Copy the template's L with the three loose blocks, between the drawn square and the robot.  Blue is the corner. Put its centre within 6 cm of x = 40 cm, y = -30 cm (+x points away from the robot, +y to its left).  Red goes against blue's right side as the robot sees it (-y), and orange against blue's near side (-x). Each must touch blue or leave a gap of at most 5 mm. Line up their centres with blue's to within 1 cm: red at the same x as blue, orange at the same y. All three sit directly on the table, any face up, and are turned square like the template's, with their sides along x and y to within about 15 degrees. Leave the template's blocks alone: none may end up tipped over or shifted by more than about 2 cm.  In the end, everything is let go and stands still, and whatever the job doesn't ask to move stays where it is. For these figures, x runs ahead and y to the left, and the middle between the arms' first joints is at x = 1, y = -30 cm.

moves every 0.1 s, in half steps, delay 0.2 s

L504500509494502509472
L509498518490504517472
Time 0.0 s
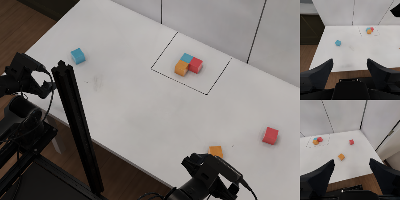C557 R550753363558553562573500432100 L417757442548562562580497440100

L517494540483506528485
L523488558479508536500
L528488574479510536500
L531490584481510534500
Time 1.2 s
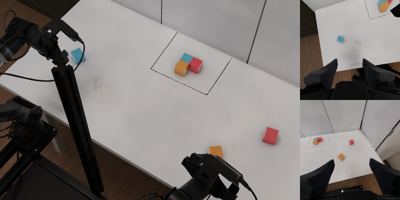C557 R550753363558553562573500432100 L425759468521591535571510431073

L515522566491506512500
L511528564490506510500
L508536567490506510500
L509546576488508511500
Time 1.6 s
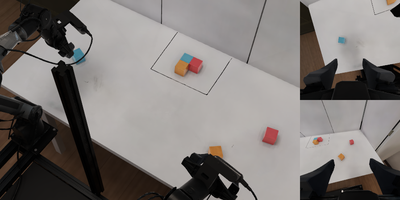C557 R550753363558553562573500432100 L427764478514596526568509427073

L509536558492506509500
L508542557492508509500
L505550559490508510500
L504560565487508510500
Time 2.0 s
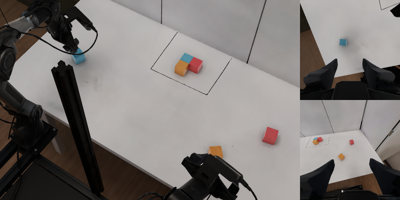C557 R550753363558553562573500432100 L428771488509598518565508424073

L503548550492506506500
L502552546492508506500
L502560546490508507500
L502566546488508507500
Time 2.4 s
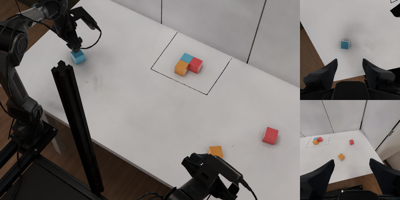C557 R550753363558553562573500432100 L429780496505599510562505422073

L502556539489508506500
L500548530494508505500
L501540524495506504500
L501536522497504502500
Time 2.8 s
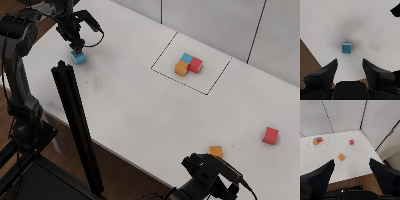C557 R550753363558553562573500432100 L429790502502600503559501419073

L500530517497504502500
L499524516
L501520514498504501500
L501520514498504501500
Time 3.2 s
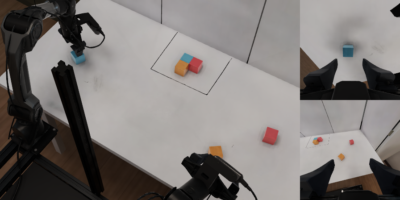C557 R550753363558553562573500432100 L429795504500600500557499418073

L501520514
L501520512498502501500
L501514512
L502510509
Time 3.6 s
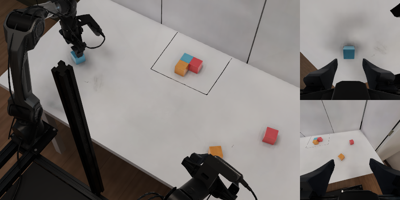C557 R550753363558553562573500432100 L428798505500600498555498417073

L500504507
L500504507
L500504507
L502504506
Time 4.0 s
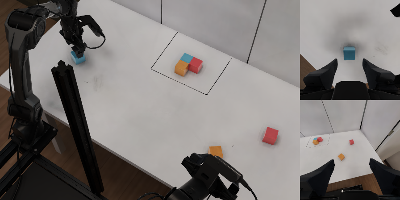C557 R550753363558553562573500432100 L428799506500600497555498417073

L502504506
L502502506
L502504506
L502504506
L500502507
L500502507
L502502506
L501504504
L501504504
L501504504
L501504504
L501504504
L501504504
L501504504
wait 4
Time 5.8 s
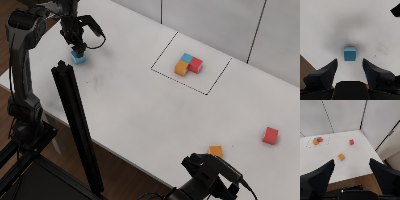C557 R550753363558553562573500432100 L429800506499600498555498417073

hold
L500518500
L501534502
L500538500
L499538496
L497534492496498501500
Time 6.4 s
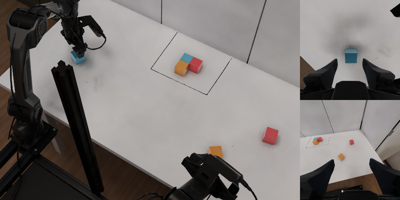C557 R550753363558553562573500432100 L429802508500600499555499417073

L497530492
L498528491
L498522491
L498520491
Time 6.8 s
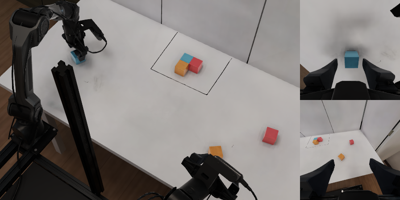C557 R550753363558553562573500432100 L429807508500600498555499416073

L497520490
L497522490
L497518490
L497512490
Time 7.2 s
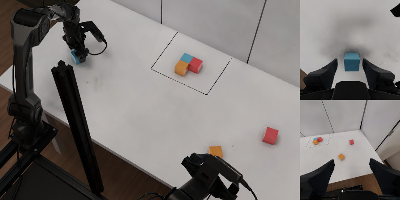C557 R550753363558553562573500432100 L429810508500600498555499416073

L498508491
L498506491
L497506490
L497504492
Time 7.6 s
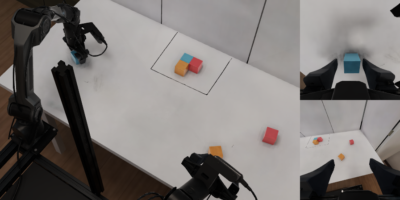C557 R550753363558553562573500432100 L429811508500600498555499416073

L497504492
L498504491
L497504490
L497504490
L498504491
L498504491
L498504491
L497504490
L497504490
L497504492
L498502494
L498502494
L498502494
L498502494
L498502494
L498502494
L499502496
hold
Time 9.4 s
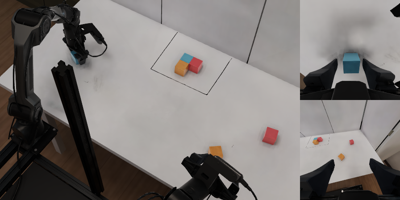C557 R550753363558553562573500432100 L429812507499600497555498416073

hold
hold
L500500500500500500460
L500500500500500500460
L499500498500500500460
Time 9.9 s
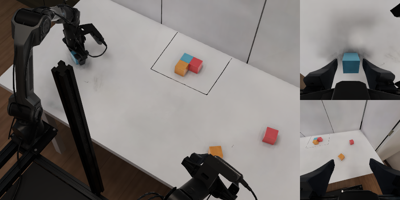C557 R550753363558553562573500432100 L429812507499600497555498417066

L500500500500500500461
L500500500500500500461
L500500500500500500461
L512480493
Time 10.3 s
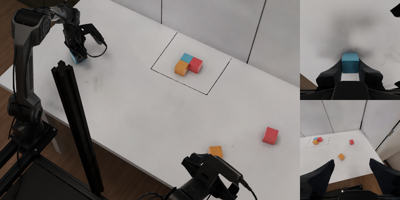C557 R550753363558553562573500432100 L429812507499600497555498417040

L526458485500496500490
L545450474500492500490
L565448463500490500490
L574452462503490500490
L557464469503492500490
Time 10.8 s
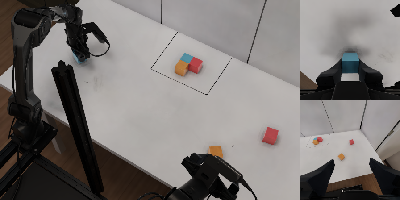C557 R550753363558553562573500432100 L433808504499600497557498418040

L557468469503490500490
L562472466500488500490
L573472460500488500490
L558474471502492499490
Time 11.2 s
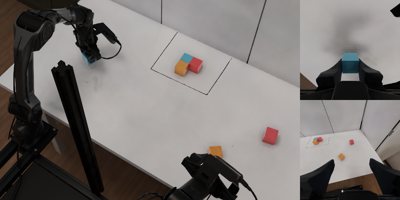C557 R550753363558553562573500432100 L443804499499600498561499421040

L561476471502490499490
L567476469502490499490
L578476461502488499490
L560482470503490500490
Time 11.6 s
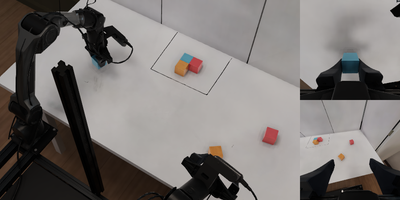C557 R550753363558553562573500432100 L453802493499600497566499424040

L559488468501490502490
L564492465500490503490
L574494459498490501490
L559494465500492500490
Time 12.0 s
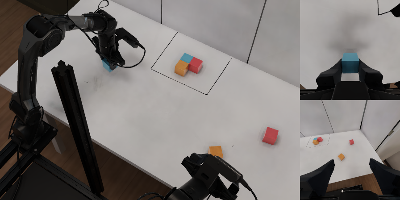C557 R550753363558553562573500432100 L464800488499600498570499428040

L559494465500490500490
L565496463500488500490
L576496458498488501490
L559496465500492503490
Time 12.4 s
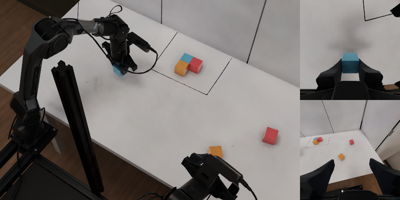C557 R550753363558553562573500432100 L474801482499600498573499432040

L559498465500490503490
L562500463501490502490
L573500457500488500490
L558498467500492500490
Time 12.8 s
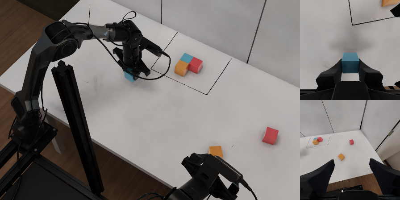C557 R550753363558553562573500432100 L485801477499600498577500436040

L558502467500490500490
L562506463501490502490
L574508455501488502490
L557504462500492503490
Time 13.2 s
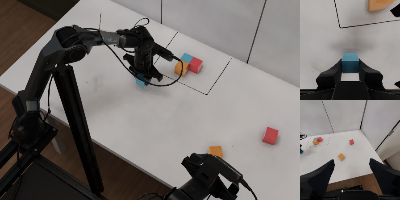C557 R550753363558553562573500432100 L495803471499600498580500440040

L550506467498492501490
L547508472500494500490
L547510472
L536506475500496500490
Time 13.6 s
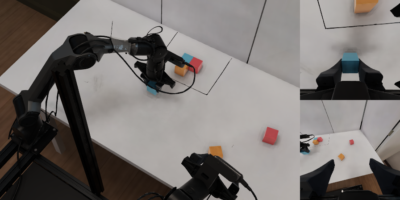C557 R550753363558553562573500432100 L505806466499600499583500444040

L529506478
L522506483
L521506484
L518504487
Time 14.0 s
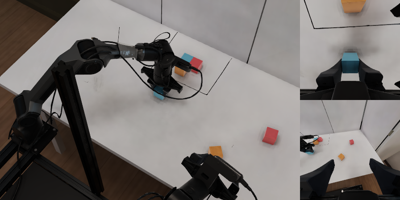C557 R550753363558553562573500432100 L511809463499600499584500445040

L515502486
L512502489
L510504490
L508506491
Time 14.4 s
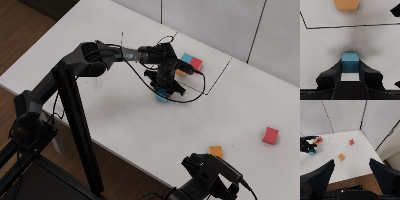C557 R550753363558553562573500432100 L513811461499600499584500446040

L510502493
L507502492
L505502494
L504502492
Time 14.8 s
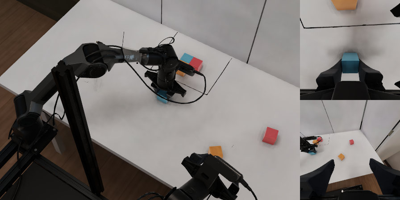C557 R550753363558553562573500432100 L514812461498600499584501446040

L504502492
L504502492
L504502492
L502502493
L502502493
L502502493
L502502493
L502502493
L501502494
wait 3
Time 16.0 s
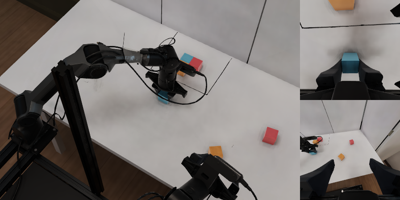C557 R550753363558553562573500432100 L515812460499600499584500446040

R506502508492496503473 L499502498500500503533
R512504516485492506473 L499502498498500501533
R518506531473486510485 L499500498500500500528
R527504542464482509500 L500492503500500500509
